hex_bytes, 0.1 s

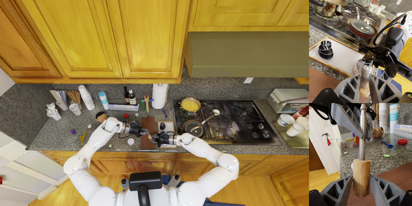R -42 1005 527, -94 26 22, 27 21 94, 23. L -66 950 545, 89 46 4, 22 -35 -91, 9. Camera 1111, -1 74 68, 100 1 0

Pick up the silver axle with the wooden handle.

800800800800800800FFF8067F9803800800800AE4
